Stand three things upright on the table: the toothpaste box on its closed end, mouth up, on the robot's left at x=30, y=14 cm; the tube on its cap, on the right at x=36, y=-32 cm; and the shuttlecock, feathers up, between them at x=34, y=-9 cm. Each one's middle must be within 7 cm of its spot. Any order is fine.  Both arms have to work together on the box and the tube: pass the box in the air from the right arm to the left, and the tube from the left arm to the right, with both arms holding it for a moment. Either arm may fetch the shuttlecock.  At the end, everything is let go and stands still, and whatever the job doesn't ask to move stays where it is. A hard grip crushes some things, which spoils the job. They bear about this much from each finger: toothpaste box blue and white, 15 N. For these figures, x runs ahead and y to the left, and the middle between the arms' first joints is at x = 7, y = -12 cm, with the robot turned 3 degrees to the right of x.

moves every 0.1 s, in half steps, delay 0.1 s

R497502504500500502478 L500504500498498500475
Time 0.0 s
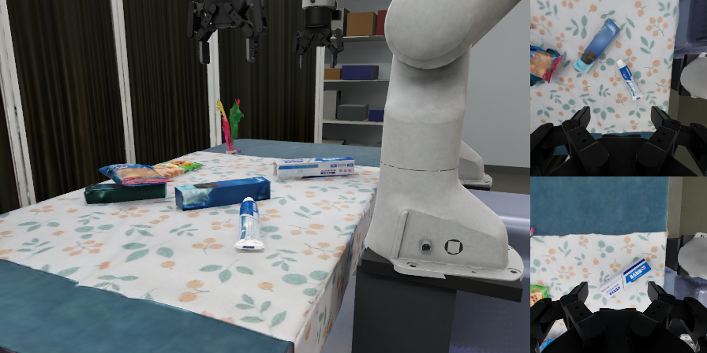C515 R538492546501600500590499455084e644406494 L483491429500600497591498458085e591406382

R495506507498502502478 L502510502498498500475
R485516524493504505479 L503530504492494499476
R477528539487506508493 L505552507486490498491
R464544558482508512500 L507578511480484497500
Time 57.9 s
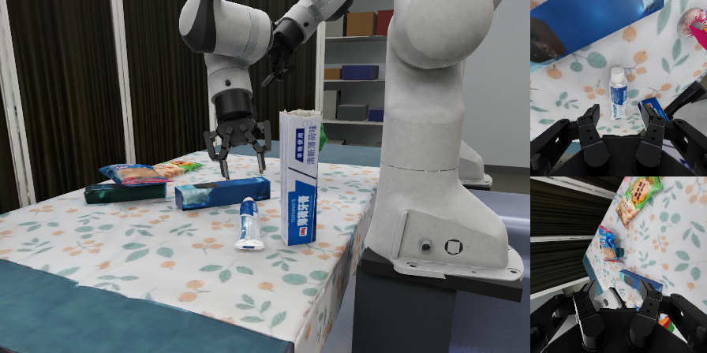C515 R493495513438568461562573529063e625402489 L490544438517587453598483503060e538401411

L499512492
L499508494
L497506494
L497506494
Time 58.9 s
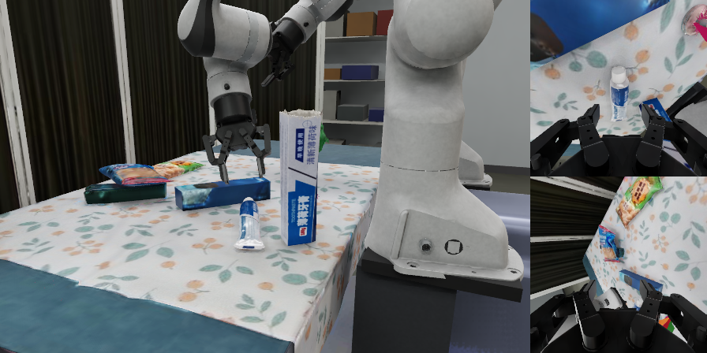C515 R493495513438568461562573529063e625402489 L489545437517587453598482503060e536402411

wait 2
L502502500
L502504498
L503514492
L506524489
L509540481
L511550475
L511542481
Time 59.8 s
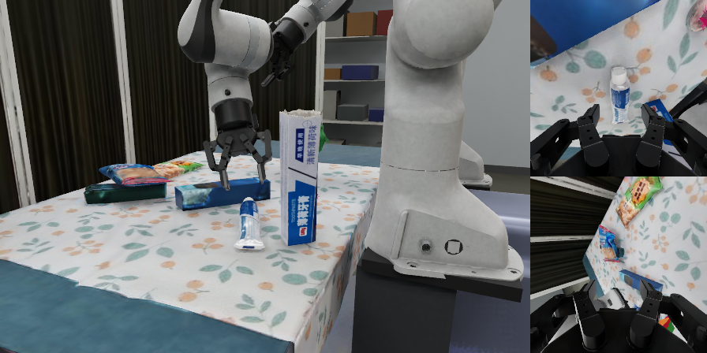C515 R493495513438568461562573529063e625402489 L490550435516587453598482501060e534403411

L511540481
L506534485
L504530486
L504526486
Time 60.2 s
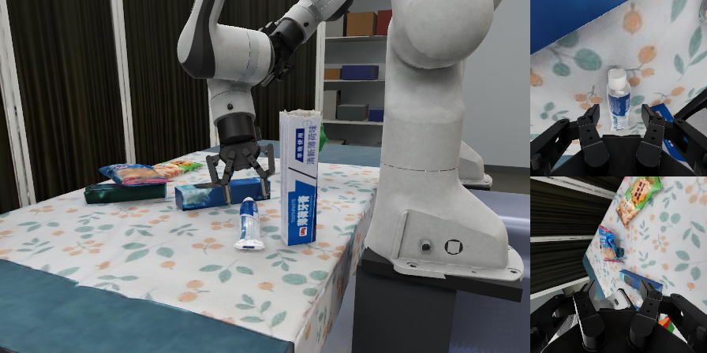C515 R493495513438568461562573529063e625402489 L492556432517587453598481501060e529404411

L503516492
L501514492
L501512494
L501514492499498504500
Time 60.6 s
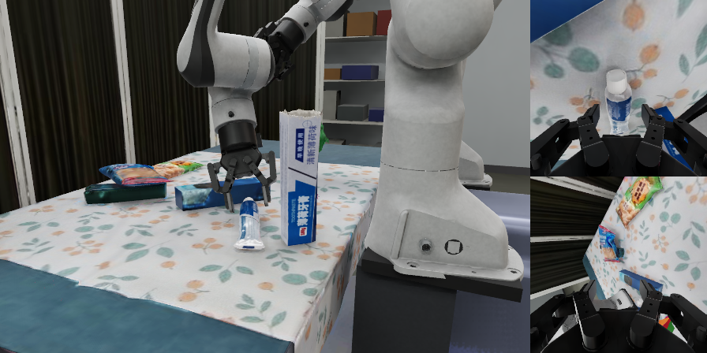C515 R493495513438568461562573529063e625402489 L492558430517587453598481501060e527405412

L501516490
L503516492
L503512494
L501508496
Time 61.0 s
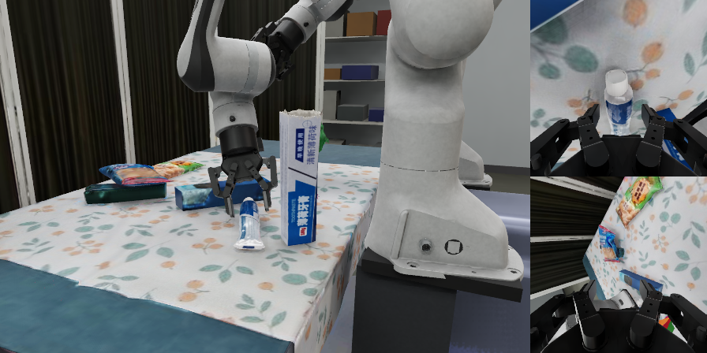C515 R493495513438568461562573529063e625402489 L493561429516587453598482500060e526406412

L498504498
hold
hold
hold
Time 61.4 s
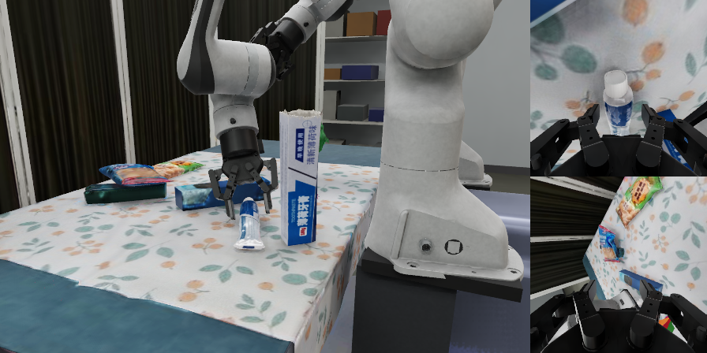C515 R493495513438568461562573529063e625402489 L493561429516587453598482501060e525406412

L498500500500498502460
L498500500500498500460
L500500500500498500460
L500500500500498500460
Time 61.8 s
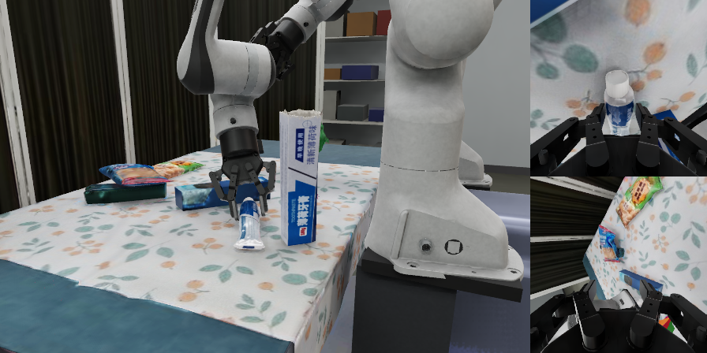C515 R493495513438568461562573529063e625402489 L492561429516587453598482501034e525406412

L500500500500500500467
L500500500500500500467
L500500500500500500467
hold
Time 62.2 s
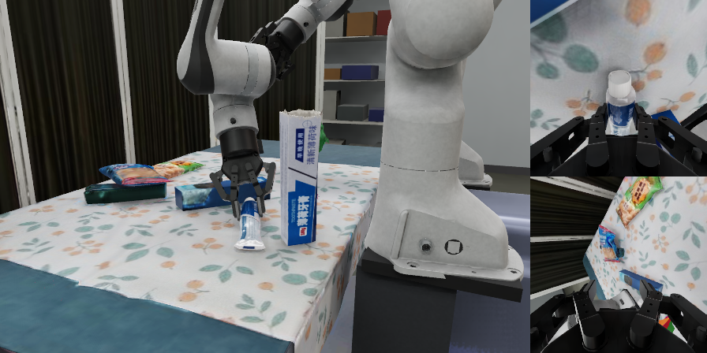C515 R493495513438568461562573529063e625402489 L492561429516587453599483502034e527405411

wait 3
L498494500
L496488499
L486468500
L478446501
L465414507500496498490
L456384512499496494490
L452372528497490490490
L452374544498484486490
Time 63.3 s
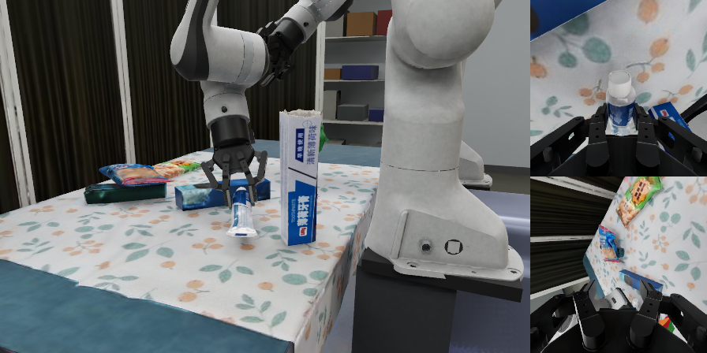C515 R493495513438568461562573529063e625402489 L486551430518586453598482505034e530404410

L459396563497476479490
L465418580498470471490
L481450568499476474490
L482466578500472468490
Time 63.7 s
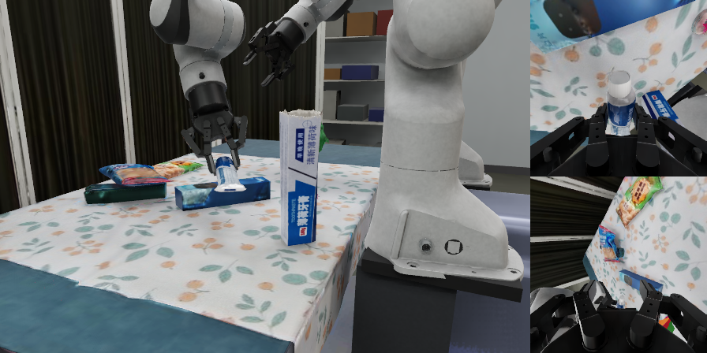C515 R493495513438568461562573529063e625402489 L479537437529584454596477519034e530404410

L482474588499466466490
L488478577498470469490
L478474586498468469490
L478468592498464467490
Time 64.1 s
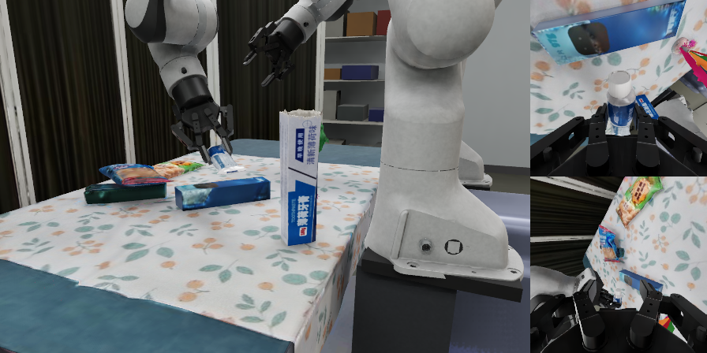C515 R493495513438568461562573529063e625402489 L476535445544579458589467532034e520409413

L485466579500470472490
L478462588498468469490
L477458594498464467490
L485460583498470471490
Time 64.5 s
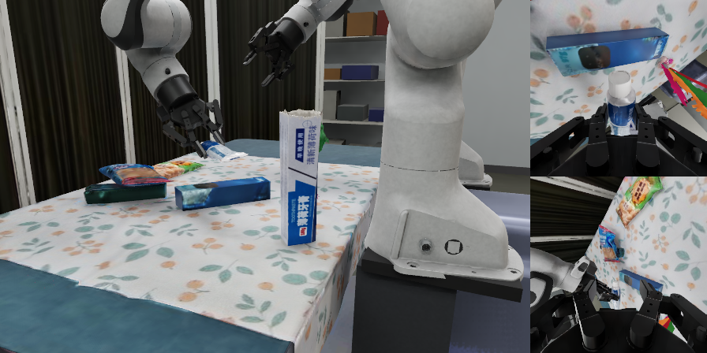C515 R493495513438568461562573529063e625402489 L472532454560572465578459547034e509417415

L478458590500468472490
L477454598498466467490
L483456584500472472490
L476454590500470472490
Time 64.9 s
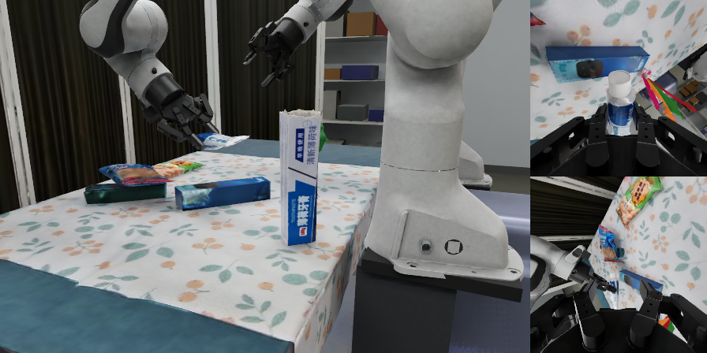C515 R493495513438568461562573529063e625402489 L468529463572564474564453560034e501425418

L473450597500466470490
L481452584502472472490
L474448589502472470490
L473446595502468468490
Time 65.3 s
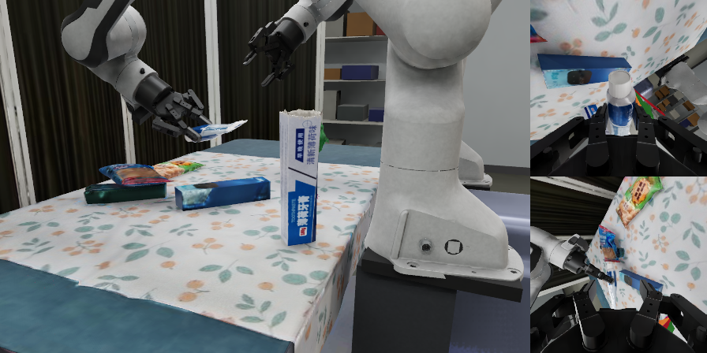C515 R493495513438568461562573529063e625402489 L464525474583554486546448572034e493436420

L479448584503474474490
L472448587504472472490
L472444589504472472490
L477444580503476474490
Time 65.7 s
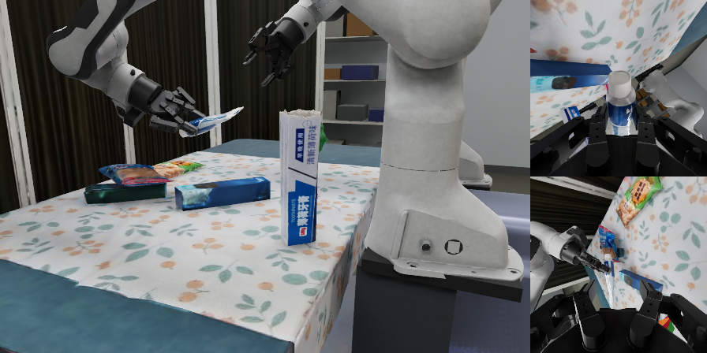C515 R493495513438568461562573529063e625402489 L461523483589546498530447579034e489445422

L476446575505478476490
L479446570505480478490
L483446566507482479490
L486446559509486481490
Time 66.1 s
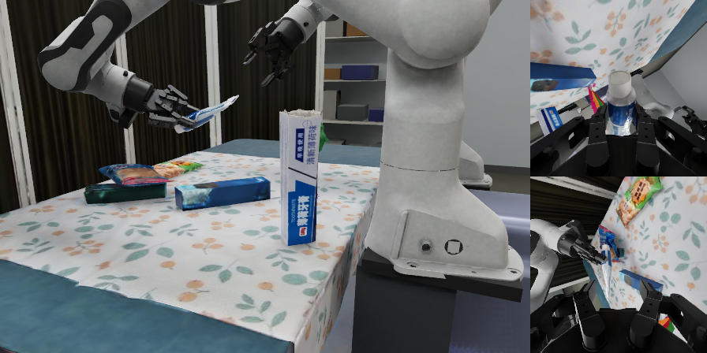C515 R493495513438568461562573529063e625402489 L457520491592538509514447584034e485454423

L489448551508488483490
L492448545510490485490
L494448542510492487490
L497446540510494487490
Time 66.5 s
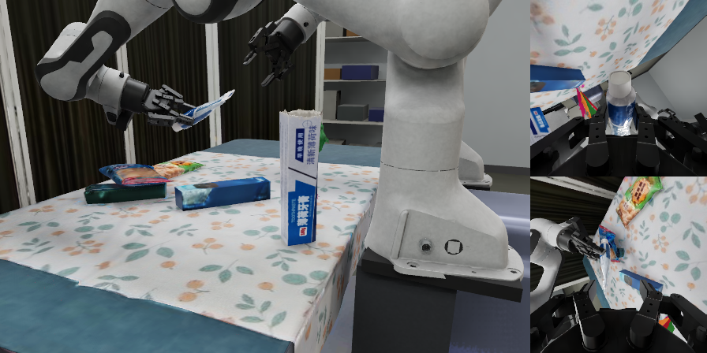C515 R493495513438568461562573529063e625402489 L455520495593534515506448585034e484459424

L497446538510494487490
L499446536511496489490
L500450532511496489490
L503450527511500491490
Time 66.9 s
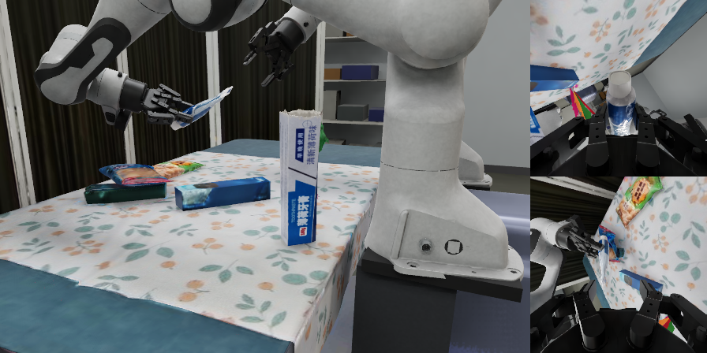C515 R493495513438568460562573529063e625402489 L453519498593532519501448586034e483462424

L503452523513500492490
L505452521513502494490
L505452521513502494490
L505452521513502494490
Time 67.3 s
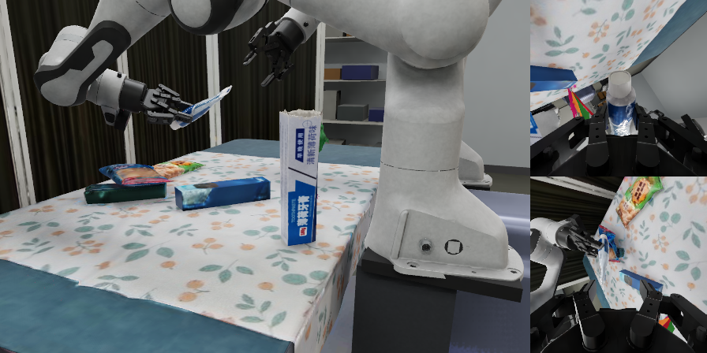C515 R493495513438568460562573529063e625402489 L453518499593531519500448585034e483462425

L507452521513502494490
L508452519513502494490
L508452519513502492490
L508452519513502492490
L508452519513502494490
L508452519513502494490
L508452519513502494490
L508452519513502494490
L500500500500500500490
L500500500500500500490
L498506498
hold
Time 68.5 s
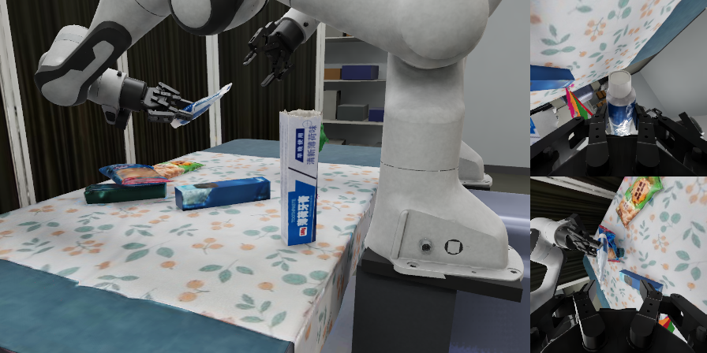C515 R493495513438568460562573529063e625402489 L453518499593530520499448585033e483463425

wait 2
L500496502
L500496502
L502494500
L504494499502498502490
L513490492502494500490
L522488487504490501490
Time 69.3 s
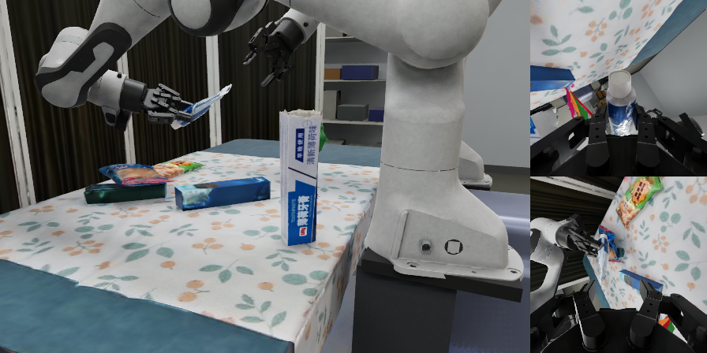C515 R493495513438568460562573529063e625402489 L453518499593530521498448585033e484460424

L538480473504482501490
L552474460506478501490
L550472456506482501490
L555472453506484501490
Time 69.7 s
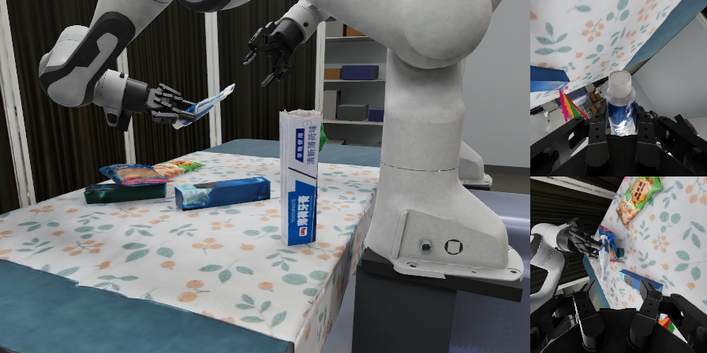C515 R493495513438568460562573529063e625402489 L456517498591529528491447584033e485452420

L554476459506484501490
L551482466506484501490
L548488472506486501490
L539490477506490503490
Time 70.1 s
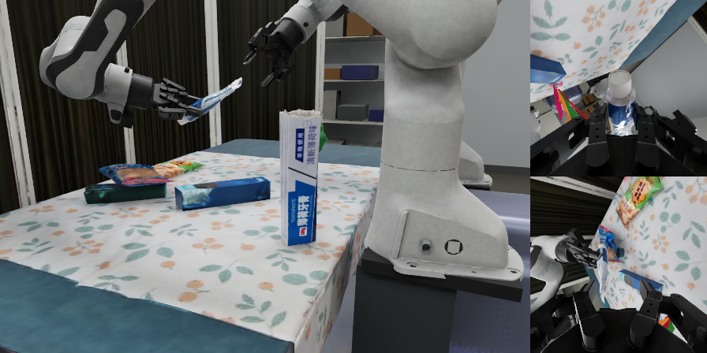C515 R493495513438568460562573529063e625402489 L460514493589528535485446583033e489440415

L535492480506492503490
L531490482506492503490
L531490482506492503490
L529490482506490503490
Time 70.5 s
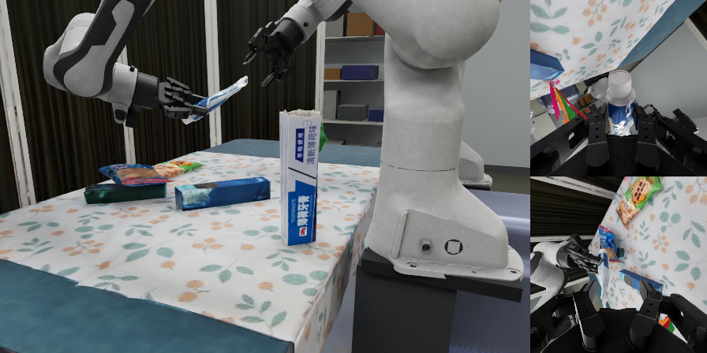C515 R493495513438568460562573529063e625402489 L463514492588528538481446582033e492435413

L527492481506492503490
L526492483506492503490
L522492487505494505490
L519494490505496505490
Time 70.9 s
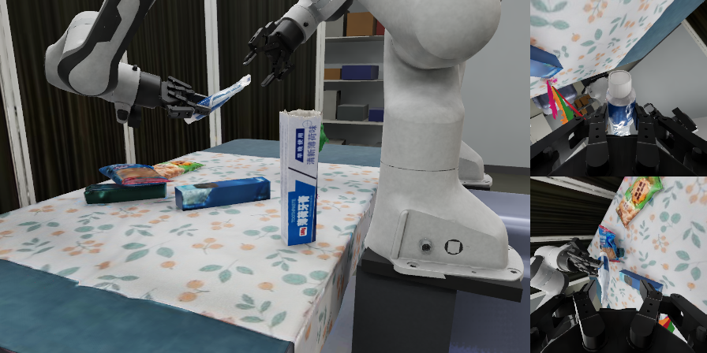C515 R493495513438568460562573529063e625402489 L465513490587527540479446582033e493432412

L517494492505498505490
L515496492505498505490
L515496494506498503490
L515498494506498503490
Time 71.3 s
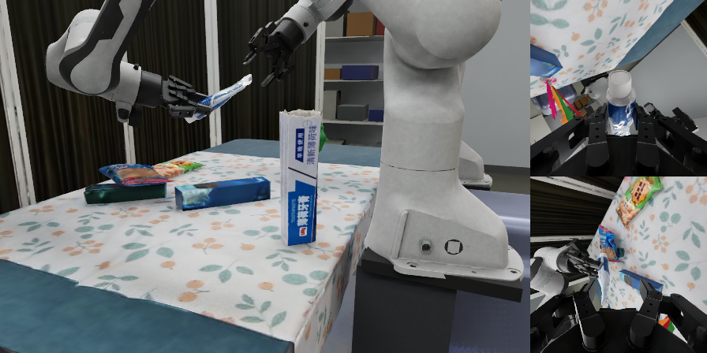C515 R493495513438568460562573529063e625402489 L465513490587528541479446581033e494431412

L513496494506498503490
L513496494506498503490
L513496494505498505490
L513496494505498505490
L513496494505498505490
L513496494506498503490
L513496492506498503490
L513496492
L511498493
L511498493
